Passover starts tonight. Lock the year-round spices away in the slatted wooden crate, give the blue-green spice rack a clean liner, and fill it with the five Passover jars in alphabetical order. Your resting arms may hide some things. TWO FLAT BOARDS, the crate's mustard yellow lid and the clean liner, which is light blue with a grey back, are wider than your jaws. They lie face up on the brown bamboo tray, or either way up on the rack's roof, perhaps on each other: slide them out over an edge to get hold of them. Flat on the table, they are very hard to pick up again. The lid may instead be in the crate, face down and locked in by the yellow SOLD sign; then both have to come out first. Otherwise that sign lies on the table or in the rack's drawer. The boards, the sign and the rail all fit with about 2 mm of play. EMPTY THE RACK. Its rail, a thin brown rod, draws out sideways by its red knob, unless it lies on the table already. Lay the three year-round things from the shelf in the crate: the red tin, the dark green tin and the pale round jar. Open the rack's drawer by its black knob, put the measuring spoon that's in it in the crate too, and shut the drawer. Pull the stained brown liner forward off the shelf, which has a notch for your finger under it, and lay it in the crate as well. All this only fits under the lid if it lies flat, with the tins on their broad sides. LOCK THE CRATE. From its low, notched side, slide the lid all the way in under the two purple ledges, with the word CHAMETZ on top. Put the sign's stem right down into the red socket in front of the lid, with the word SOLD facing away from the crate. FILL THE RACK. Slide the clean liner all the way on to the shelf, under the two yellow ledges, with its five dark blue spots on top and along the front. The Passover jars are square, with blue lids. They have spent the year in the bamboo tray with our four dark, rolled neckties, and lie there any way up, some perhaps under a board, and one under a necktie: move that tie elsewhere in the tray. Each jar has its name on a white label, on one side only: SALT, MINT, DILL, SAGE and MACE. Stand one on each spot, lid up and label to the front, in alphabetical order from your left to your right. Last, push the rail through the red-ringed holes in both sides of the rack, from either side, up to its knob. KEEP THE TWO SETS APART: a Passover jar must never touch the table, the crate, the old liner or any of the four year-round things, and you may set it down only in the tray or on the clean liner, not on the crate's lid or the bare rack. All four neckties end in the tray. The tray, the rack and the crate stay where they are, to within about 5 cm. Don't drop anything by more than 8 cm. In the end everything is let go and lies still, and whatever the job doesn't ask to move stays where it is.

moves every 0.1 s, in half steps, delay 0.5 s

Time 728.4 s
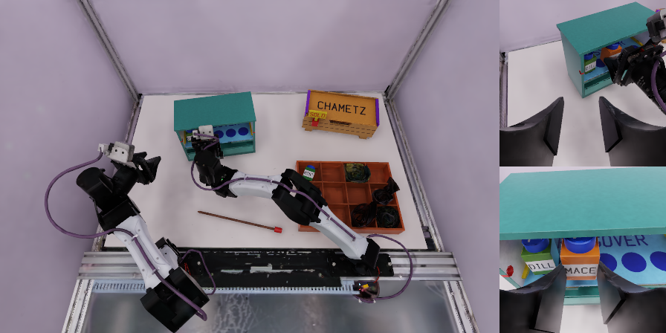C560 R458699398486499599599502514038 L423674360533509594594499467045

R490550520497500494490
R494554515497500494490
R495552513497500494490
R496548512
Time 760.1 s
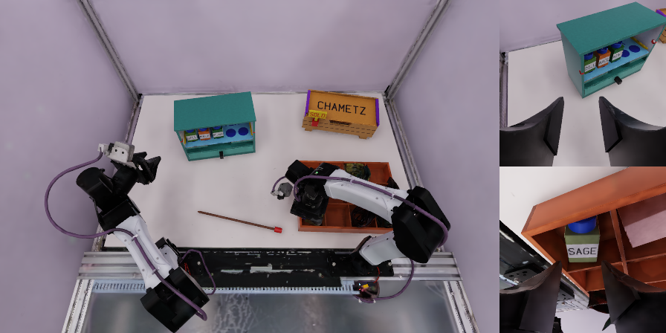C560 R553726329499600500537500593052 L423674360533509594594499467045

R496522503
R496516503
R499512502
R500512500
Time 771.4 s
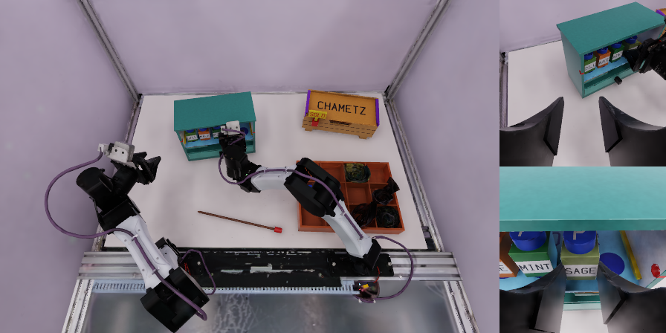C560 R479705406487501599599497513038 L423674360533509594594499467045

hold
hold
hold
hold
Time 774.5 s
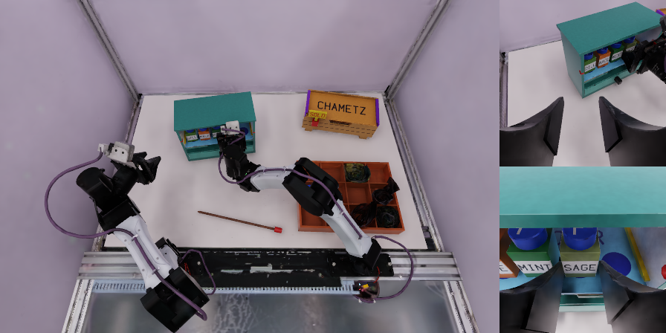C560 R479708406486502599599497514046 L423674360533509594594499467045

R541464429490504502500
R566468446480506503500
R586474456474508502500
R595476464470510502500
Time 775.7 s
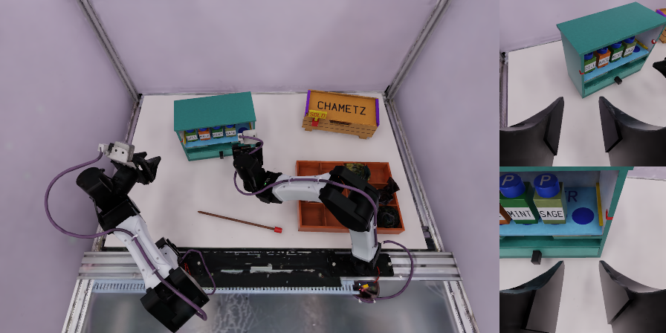C560 R495705385485526595599500516048 L423674360533509594594499467045

R595526448457500491500
R596526444455500490500
R591526446458500490500
R596528441455500490500
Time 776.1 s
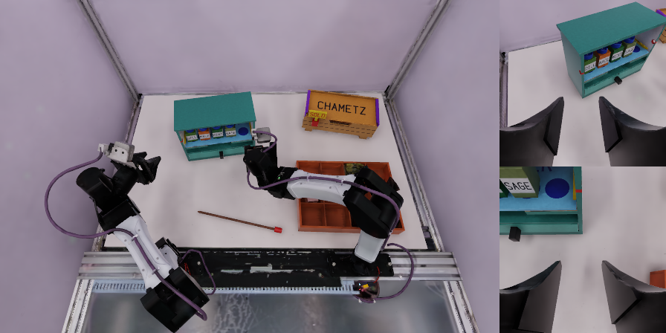C560 R507708379486545588599500516053 L423674360533509594594499467045

R595528439455498490500
R592528440457498491500
R595526439457498491500
R591524437458496490500
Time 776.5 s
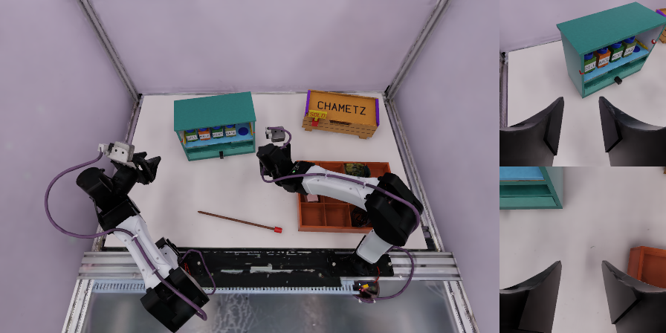C560 R519710374488561578599500515053 L423674360533509594594499467045

R586524439460494490500
R565518448469494491500
R556516452473492491500
R550514456477492493500
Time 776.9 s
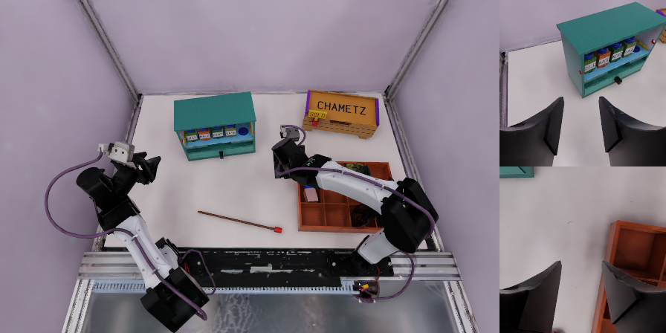C560 R531713368490575565599501514053 L423674360533509594594499467045

R550510460480492492500
R549506467481494493500
R542506467486494493500
R536506469488494494500
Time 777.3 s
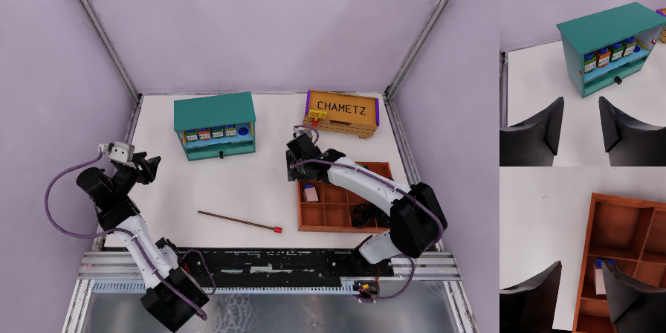C560 R540715363492585552599502513053 L423674360533509594594499467045

R534504473489494494500
R533504475489494494500
R536504474489496494500
R531504475489496494500
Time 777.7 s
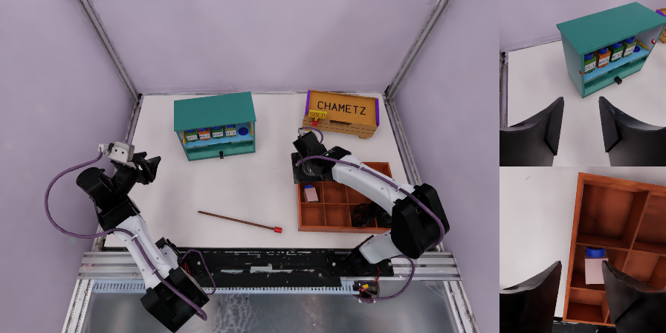C560 R545716360493590544599502513053 L423674360533509594594499467045

R524502479494496495500
R521500482496494495500
R517498484497494496500
R516498486498496495500
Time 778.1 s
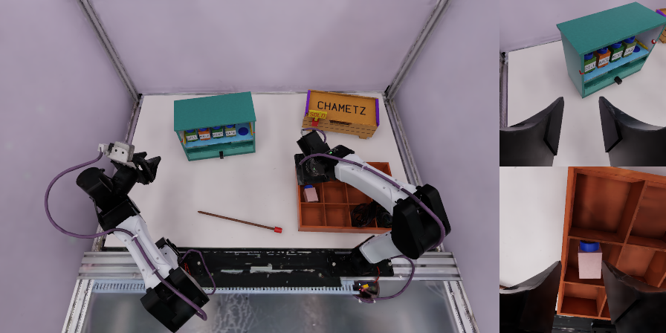C560 R547717359493591540599502514053 L423674360533509594594499467045

R516498486
R515500488
R514502491
R509502496
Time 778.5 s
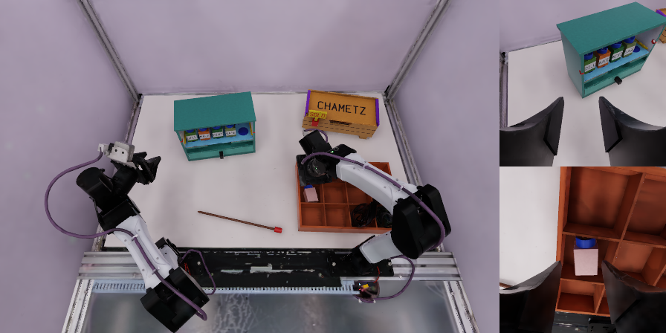C560 R548717358493592538599502514053 L423674360533509594594499467045

R506502501
R503502504
R503500504
R503500504
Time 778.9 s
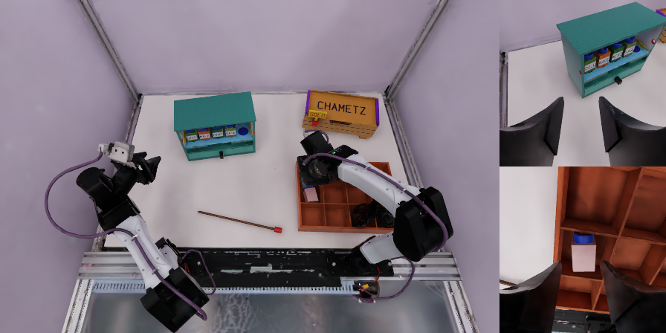C560 R550717356493593537599501516053 L423674360533509594594499467045

hold
hold
hold
hold
hold
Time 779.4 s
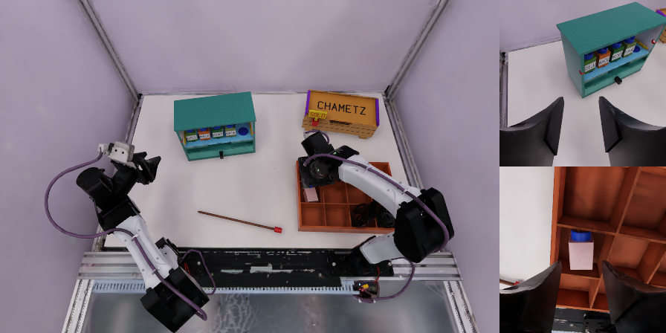C560 R550717356494593537599500516053 L423674360533509594594499467045

R498510499
R499518497
R498528495
R497530496501502503500
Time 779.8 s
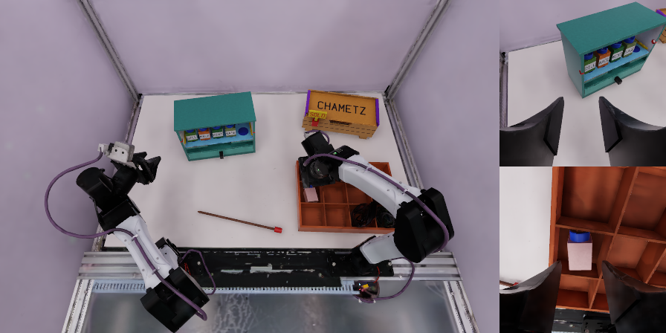C560 R551717356494593537599500516053 L423674360533509594594499467045

R494530503504502505500
R491528509504502505500
R489530512506502505500
R488530514506502505500
R488534514504502505500
R489534512
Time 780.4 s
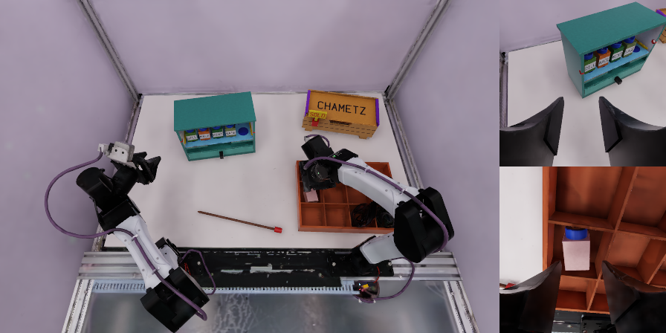C560 R552721353496594535599498516053 L423674360533509594594499467045

R489528512
R489526512
R489524512
R488524514
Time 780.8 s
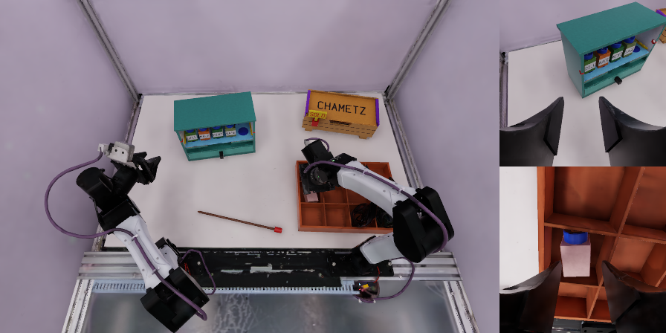C560 R552725353495593536599499516053 L423674360533509594594499467045

R489526512
R490522511
R491516509
R492512507
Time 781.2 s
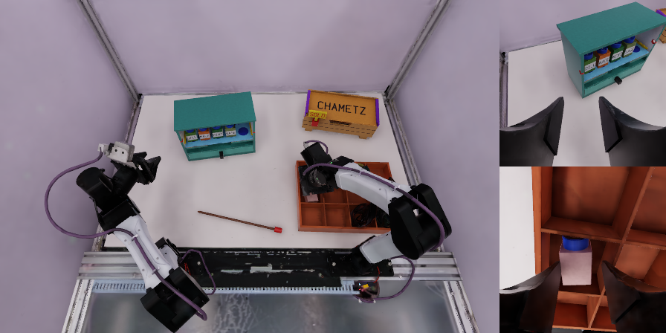C560 R552728354495593536599499516053 L423674360533509594594499467045

R493510505
R493510505
R494510503
R494510503
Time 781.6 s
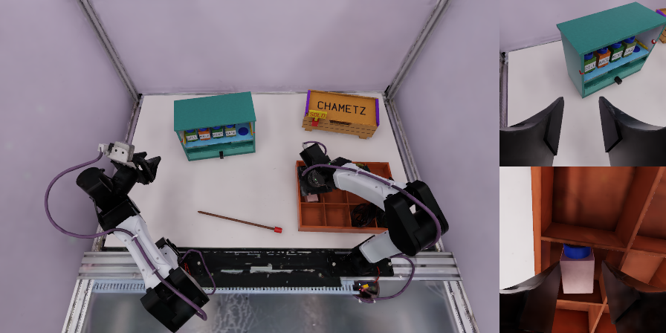C560 R551730355495593536599500516053 L423674360533509594594499467045

R496506503
R496502503
hold
hold
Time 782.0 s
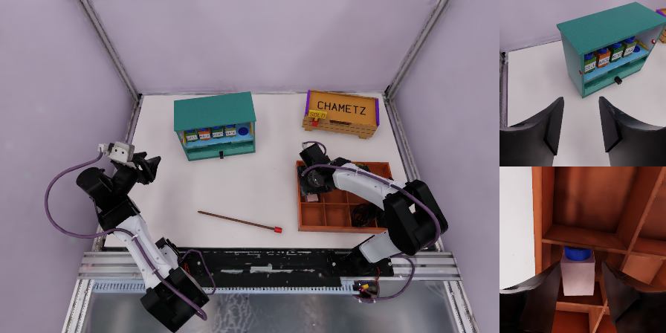C560 R551731355495593537599500515053 L423674360533509594594499467045

R499500497500500500460
R499500497500500500460
R499500497500500500460
R499500497500500500463
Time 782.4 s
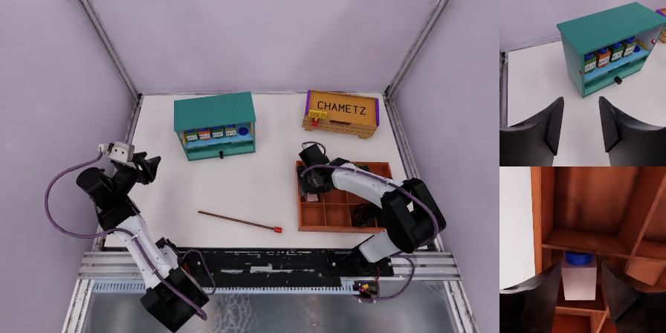C560 R551732356494593537599500515053 L423674360533509594594499467045

R499500497500500500463
R499500497500500500463
hold
hold
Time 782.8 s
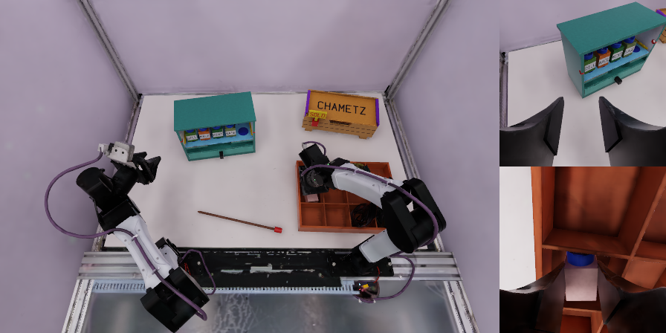C560 R551732356494593537599500514038 L423674360533509594594499467045

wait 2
R501474498 L526502493492510489521
R501450498 L550502485487520477521
R501424498 L575502478481528468515
R499402502 L590496474477534461500
R487388507504496509490 L596492471476536459500
R480390503502492517490 L595488468476534459500
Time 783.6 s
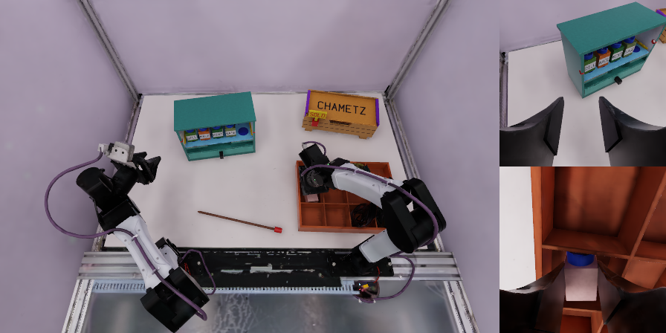C560 R551732356494593537599500514038 L423674360533509594594499467050

R463402494499486529490 L594488466475534458500
R446412488497480541490 L594488466475534458500
R434416488497478550490 L594488466475534458500
R428414492498474555490 L593490465473534457500
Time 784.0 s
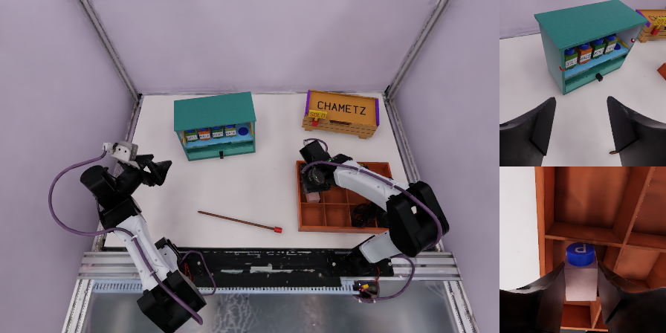C560 R551723356495593537599500513038 L432676358546513588588481457065

R421408495503472560490 L590492465475534458500
R418402498505472561490 L587498466473534457500
R415398499507470565490 L586498468475534458500
R410392505511470566490 L586494468475532458500
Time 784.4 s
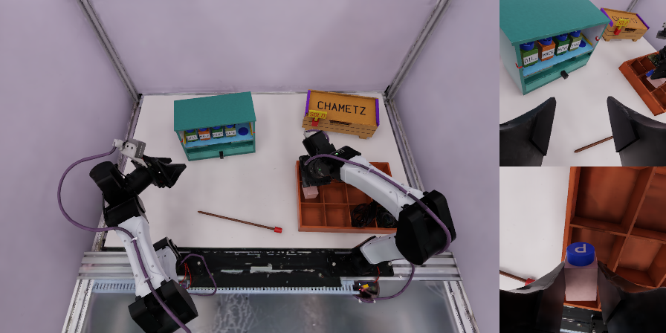C560 R545714355481592535598514517038 L445675354561513578576460448065

R408388509513470570490 L584490469476532459500
R408382509515472571490 L582486473478530459500
R408378509514472573490 L577484477478528459500
R408374504513472574490 L575484480479524458500
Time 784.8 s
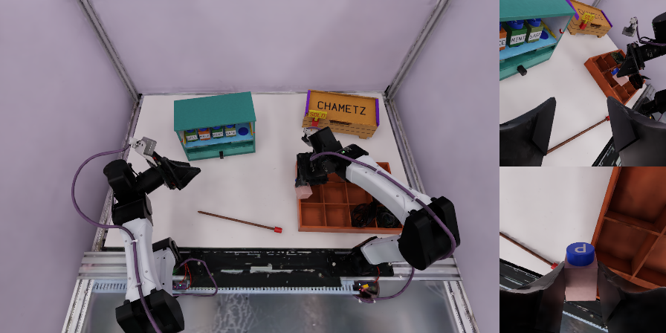C560 R537708352459587529591535522038 L458676350575509566557440444065

R410376501513472574490 L574482484479522458500
R411376497513472574490 L574478484481520459500
R413382493511470574490 L572470483484520458500
R416386488511468571490 L571468480486520457500
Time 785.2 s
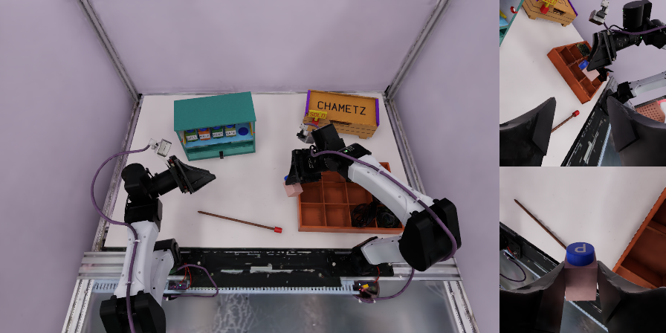C560 R527700352437574524577557530038 L471676344587501549533424444065

R437404487510472555490 L545466487493510465500
R441412488509472552490 L522462493504502475500
R447422486509474548490 L501458498512494481500
R449428485508476545490 L496468498511494488500
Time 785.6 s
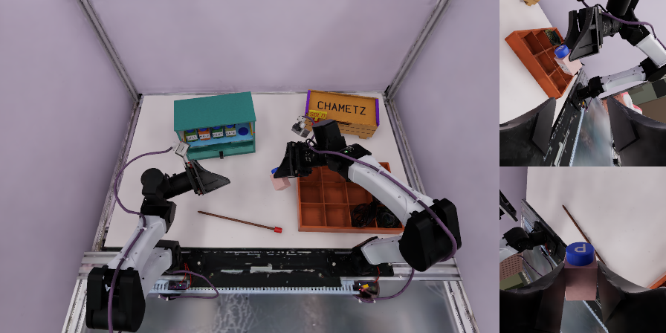C560 R516690353417552520556575535038 L484679341593493536511411455065

R460438486508478536490 L497482501506494492500
R468436488512480533490 L497490501503494495500
R472440490511480531490 L499496502
R475446487512482529490
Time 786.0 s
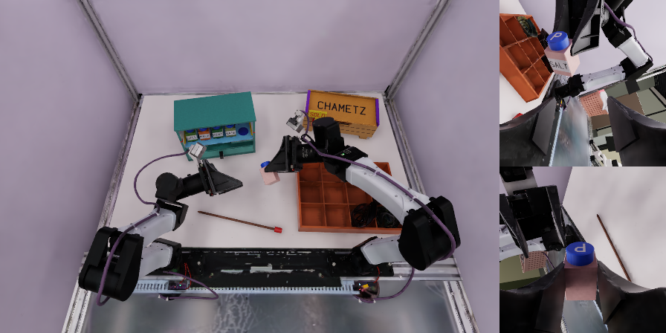C560 R509681353407533515536585538038 L490677339594484530498409460065

R476452485511482526490
R479454484510482523490
R480454487510484523490
R480456487511484522490
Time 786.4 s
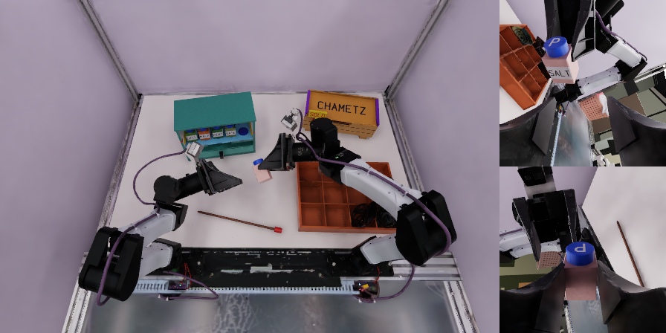C560 R504677352403521511523589539038 L490675339593481532496410458065

R484460487512486520490
R489466487512486515490
R495470488512488511490
R497476489512488508490
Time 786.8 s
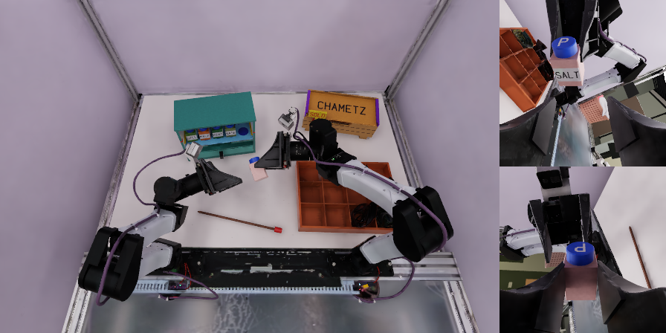C560 R501674352401513508515591539038 L490675339592480533496410457065

R497478489512490508490
R496478491512490508490
R497480494511492506490
R498486495507494504490
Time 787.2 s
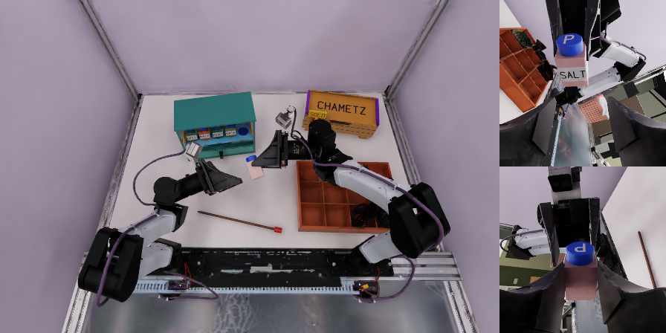C560 R499672352400507507509591540038 L490674339592480532495410457065

R497488496505496503490
R497488501
R498490504
R497492505
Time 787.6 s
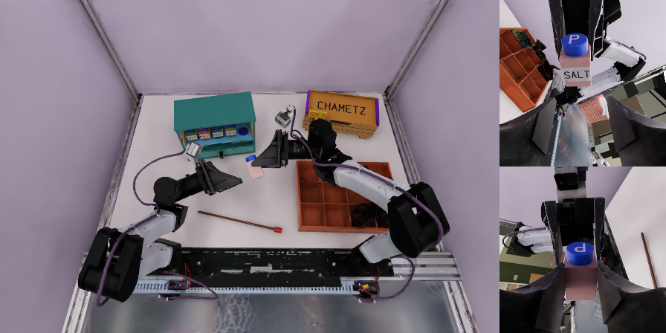C560 R499670351400505504506590542038 L490674339592480532495410457065

R500494504
R500498504
hold
hold
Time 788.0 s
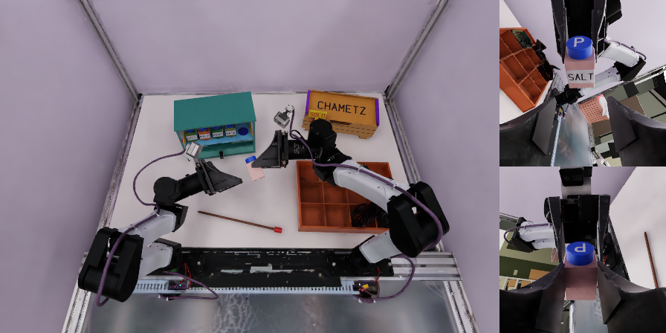C560 R499670350400504501504590543038 L490674339592480532495410457065

L511496501
L523492503
L533488506
L534480517
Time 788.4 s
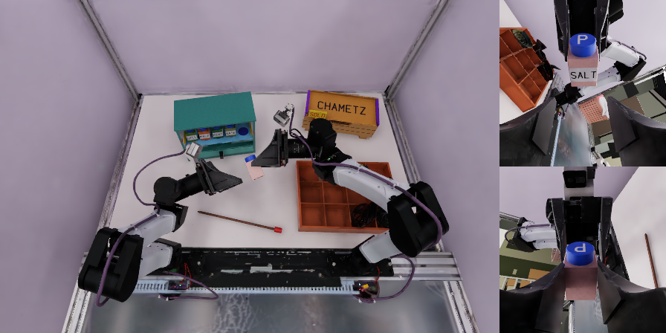C560 R499669350400503501504590544038 L490675339592480533496410457065

L521476524505490498500
L519472532506490497500
L517478532505490498500
L520476531506492497500
L516478526506492497500
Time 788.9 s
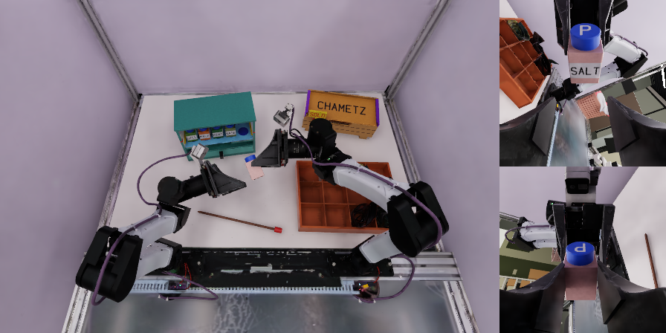C560 R499669350400503501504590544038 L494676337594482529495408460065

L513478527506492497500
L514476525506492497500
L518474527506494497500
L518476525506494497500
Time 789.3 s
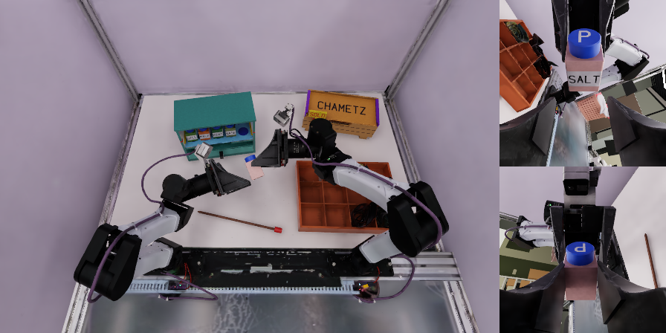C560 R499669350400503501504590544038 L497675338594482530495409460065

L514478525505494498500
L507480522505494498500
L503480520506494497500
L502478519506494497500
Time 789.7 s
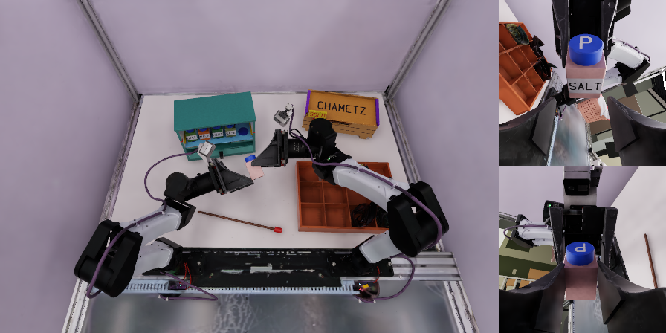C560 R499669350400503501504590544038 L499674339593482530495409460065

L502478517508494497500
L502478517508494497500
L502482514506496497500
L502490510
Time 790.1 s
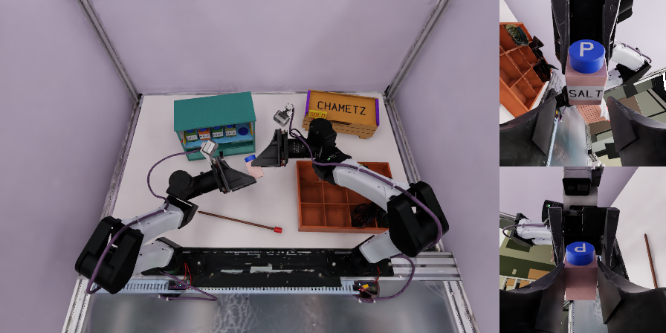C560 R499669350400503501504590544038 L500674340594482531496408460065

L502498505
L499494502
L498490499
L498492499
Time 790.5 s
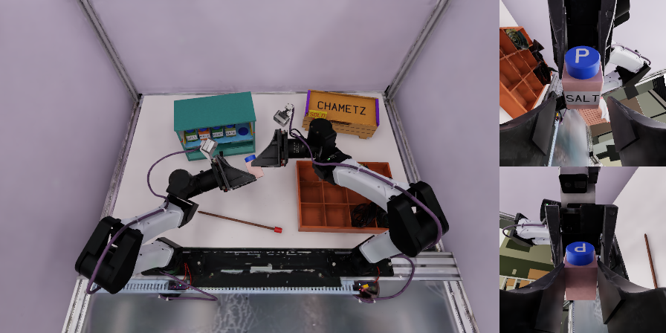C560 R499669350400503501504590544038 L500672341593481532496409458065

L499494497
hold
hold
hold
